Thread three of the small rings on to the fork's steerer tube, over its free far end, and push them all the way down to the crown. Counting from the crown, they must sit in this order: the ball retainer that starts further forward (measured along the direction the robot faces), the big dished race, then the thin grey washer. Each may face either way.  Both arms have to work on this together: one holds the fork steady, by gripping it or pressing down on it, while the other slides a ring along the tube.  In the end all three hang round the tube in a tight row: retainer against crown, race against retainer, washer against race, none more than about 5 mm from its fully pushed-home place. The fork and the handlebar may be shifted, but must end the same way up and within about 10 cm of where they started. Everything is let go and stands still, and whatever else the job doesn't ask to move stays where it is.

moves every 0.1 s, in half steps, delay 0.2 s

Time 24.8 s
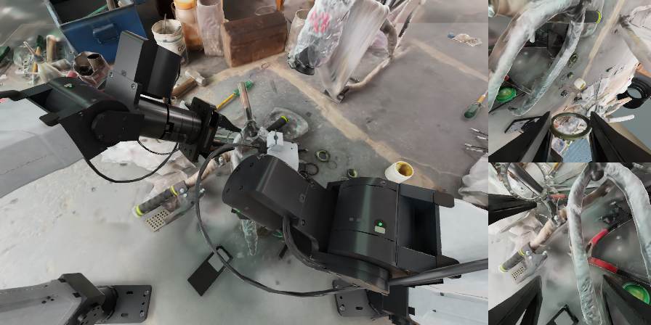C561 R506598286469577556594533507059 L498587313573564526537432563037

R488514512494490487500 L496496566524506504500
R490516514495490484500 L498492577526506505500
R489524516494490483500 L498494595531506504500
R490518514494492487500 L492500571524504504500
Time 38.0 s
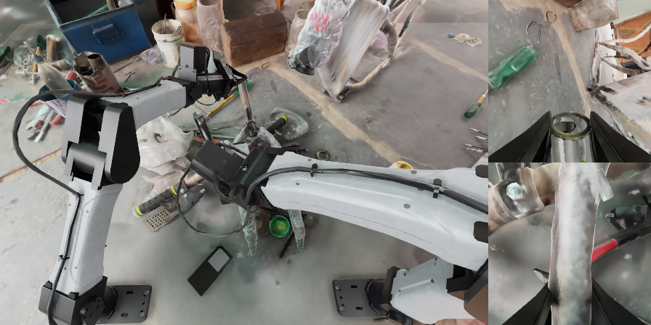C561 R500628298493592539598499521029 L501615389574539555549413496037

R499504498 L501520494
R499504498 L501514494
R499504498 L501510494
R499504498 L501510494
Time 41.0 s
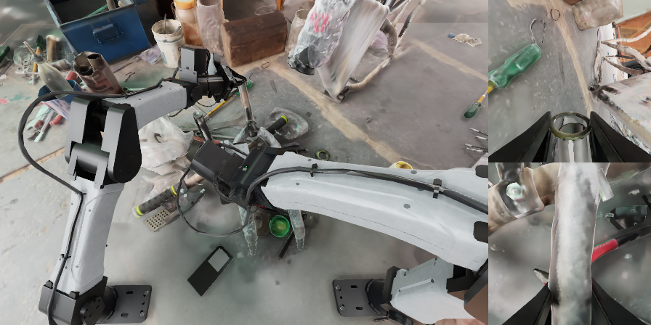C561 R500628298493592539598499521029 L501617388574540554548413498037

R499504498 L507498477493506500490
R499504498 L507498477493506500490
R499504498 L505496485496504500490
R499504498 L504496491
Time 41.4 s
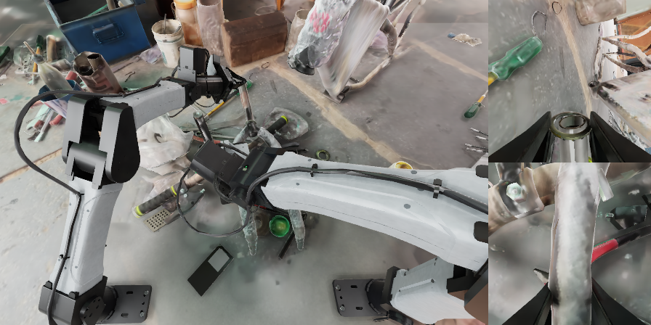C561 R500628298493592539598499521029 L501617386576541550548412500037

R499504498 L502496492
R499504498 L503496493
R499504498 L503496493
R499504498 L502496496
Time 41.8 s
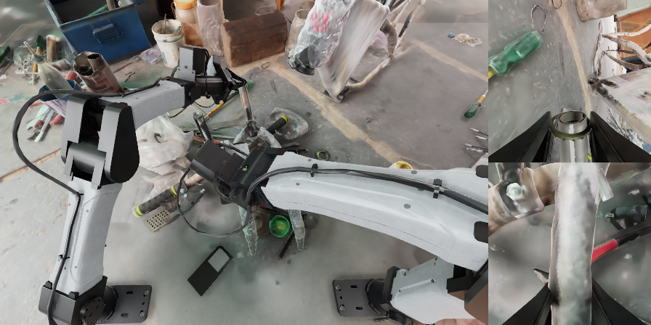C561 R500628298493592539598499521029 L501618386577541549547412501037

R499504498 L502496496
R499504498 L502496499
R499504498 L502496499
R499504498 L502496499
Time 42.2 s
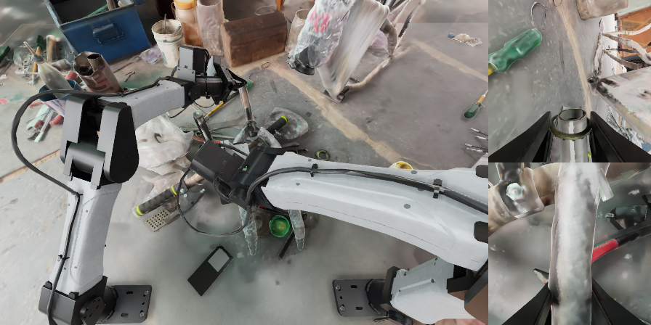C561 R500628298493592539598499521029 L502618385577542548547412501037

R499504498 L501496502
R499504498 L500496504
R499504498 L500496504
R499504498 L500496504
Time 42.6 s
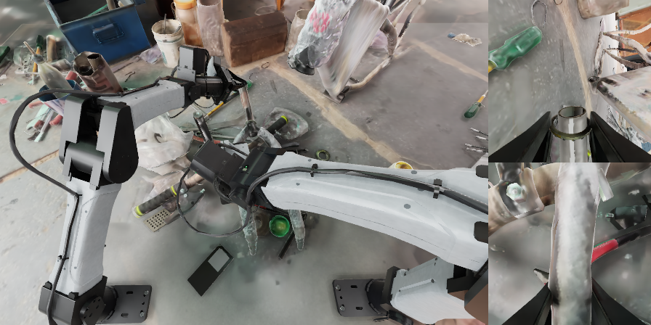C561 R500628298493592539598499521029 L502618385577542548548412501037

R499504498 L500496504
R499504498 L501494497500500504490
R499504498 L500492493498500508490
R499504498 L502490480494502513490
R499504498 L504488472492502517490
R499504498 L506486464489504521490
R499504498 L507486463489506521490
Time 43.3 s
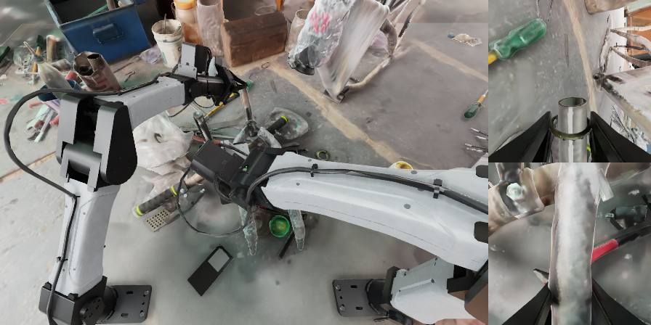C561 R500628298493592540598499521029 L502618380574551544554416507037

R499504498 L507486463495504522490
R499504498 L509486461499504524490
R499504498 L509486457500502526490
R499504498 L509486457500500526490
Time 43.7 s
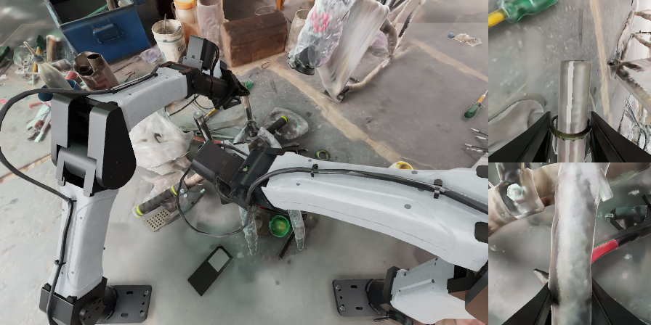C561 R500628298493592540598499521029 L504618372567565536565425513037

R499504498 L507486458502498527490
R499504498 L506486456502498527490
R499504498 L507488454502498527490
R499504498 L506486456503498524490
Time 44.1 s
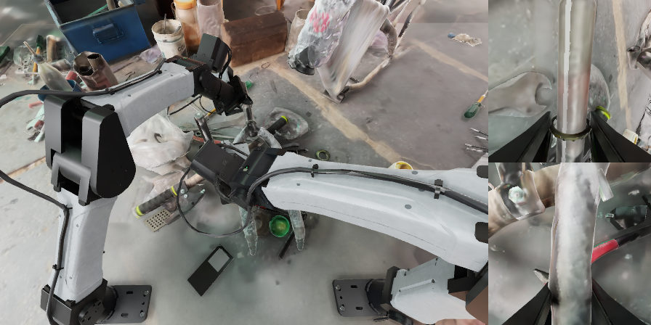C561 R500628298493591540598499521029 L506619362555577533577438515037

R499504498 L506486461503498517490
R499504498 L505486466504496510490
R499504498 L502488480
R499504498 L501488483
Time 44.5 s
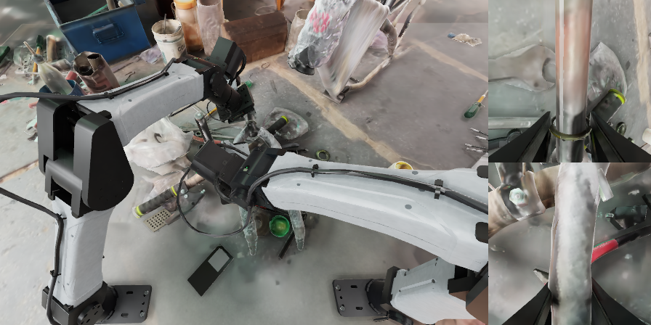C561 R500628298493591540598499521029 L507619353544584532585450515037

R499504498 L500488488501496497490
R499504498 L500488488
L499488491501494497490
L499488494501494497490
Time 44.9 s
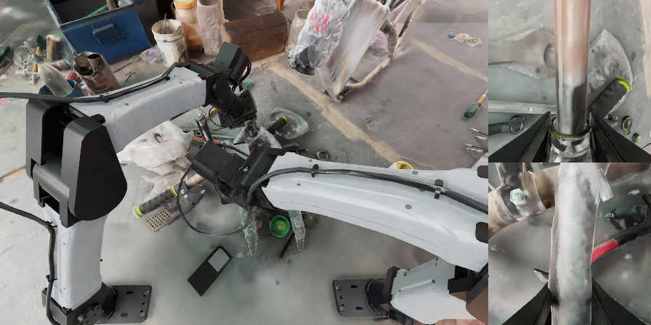C561 R500628298493592540598499521029 L508619349542585531587452514037

R499504498 L500488496502494496490
L500490493501494494490
R499504498 L501490490500494496490
L502488492497494495490
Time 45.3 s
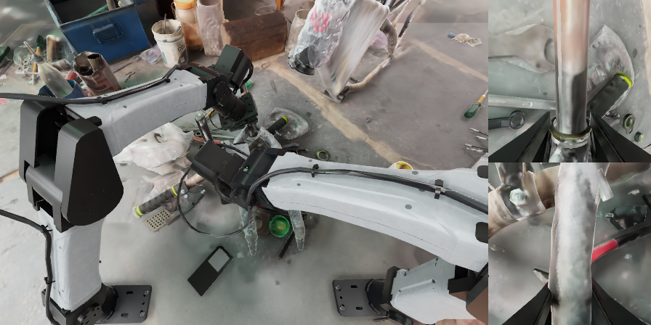C561 R500628298493592540598499521029 L508619348541585533587452513037

R499504498 L502488492497496495490
L502488492496496493490
L502488492496498493490
L502488492496498493490
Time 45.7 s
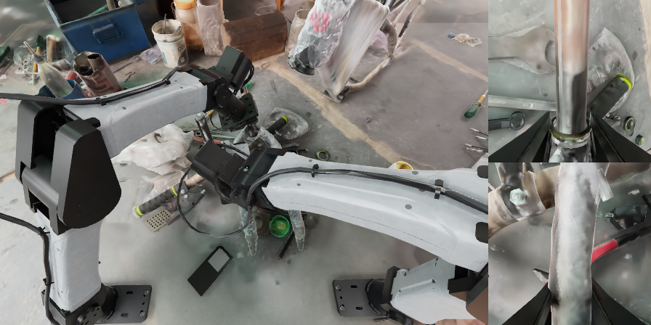C561 R500628298493592540598499521029 L508619348540585535587453514037

L502488492496498493490
L502488492496498493490
L502488492496498493490
R499504498 L502488492496498493490
L502488492496498493490
R499504498 L502488492496500493490
L502488492496500493490
L502488492496500493490
R499504498500498500538 L502488492496500493516
R499504498500498500538 L502488492496500493516
R502500499499500498521 L502484499499498494511
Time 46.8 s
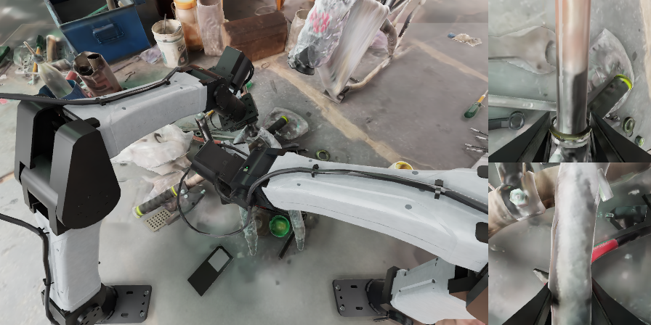C561 R500629298492592539597499523055 L508621346540586532587454515046

R501494502 L502476511503498493500
R499492503 L500476512505498492500
R499492503 L502476511506498494500
R499492503 L502476511504498495500
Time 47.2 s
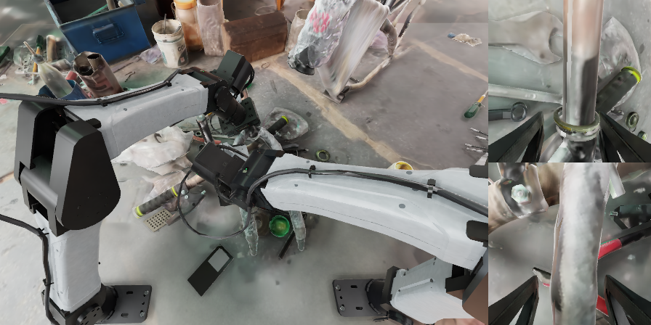C561 R500629297492592539597498523066 L508621345540586531587454516052

R498490504 L500478512504498495500
R499478498 L496470509504498495500
R499466494 L494464506504498495500
R496440486503502505500 L488446503505498497500
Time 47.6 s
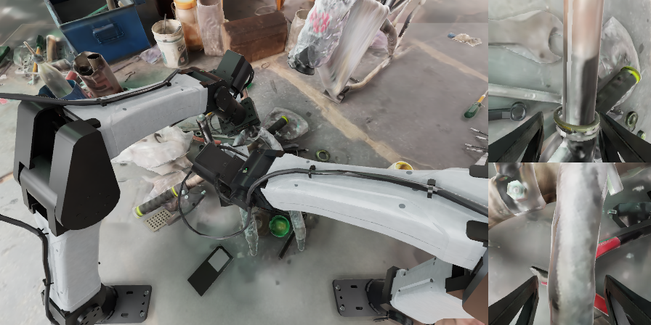C561 R501630297494593537597497523066 L508621345541586530587453516052

R492414479505502509500 L482436502
R495392477508502514500 L483416503506498501500
R494380475509502515500 L488398507509498499500
R514398484507502512500 L492388510510494496500
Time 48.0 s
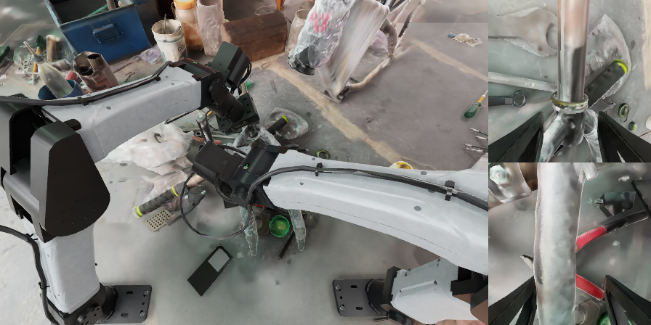C561 R504623293498594535597494522066 L507613341542586527586452517052

R528418497505502511500 L493392507506492494500
R534440502504502510500 L494412506504490495500
R548456510500502507500 L495428496499488491500
R566470516496500505500 L493440485494484490500
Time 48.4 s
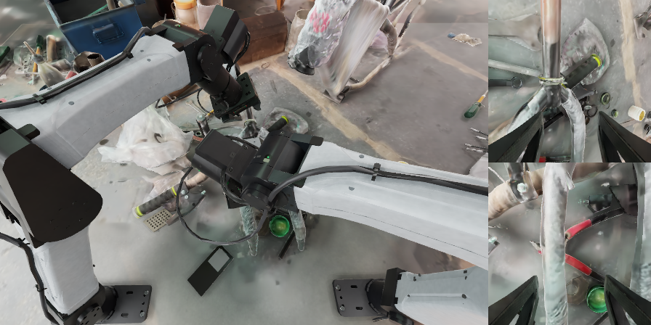C561 R508612291496593536598497520066 L507597340545585528584449518052

R580482516492498502500 L493438476490482487500
R586490513491496501500 L491442470489480486500
R585494511490494499500 L491448463488480484500
R583496510488492500500 L489462452485480483500
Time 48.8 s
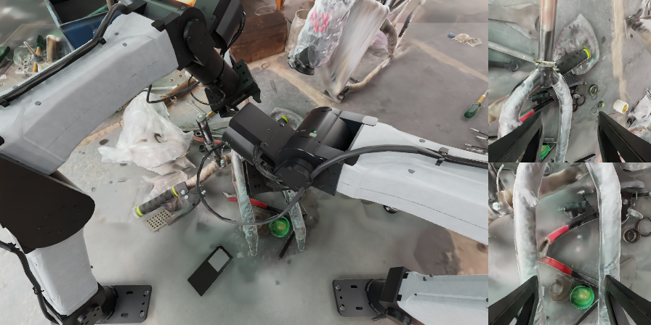C561 R522608297496594533599499514066 L506586334550583525578444529052

R556498503491490501500 L490488464485484491500
R554498504491490501500 L492504460482484490500
R563502506491492501500 L491514454481482488500
R578502513490494499500 L487514440478480488500
